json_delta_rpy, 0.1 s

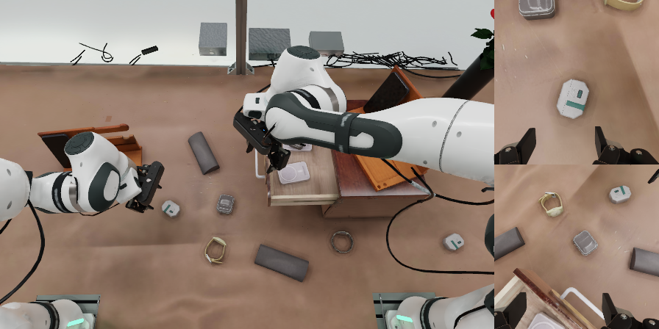R 416 -52 239, -22 22 -95, 77 63 -4, 86. L 367 279 85, -2 -26 -97, -96 26 -5, 69. Camera 14 7 1021, 45 -3 -89, -1 -100 2

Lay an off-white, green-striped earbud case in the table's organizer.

{"right": {"position": {"x": 6.0, "y": -9.7, "z": -1.7}, "rotation": {"roll": 0.0, "pitch": -0.1, "yaw": -1.9}}, "left": {"position": {"x": -3.8, "y": -6.9, "z": -4.6}, "rotation": {"roll": 0.3, "pitch": 0.3, "yaw": -2.9}}}
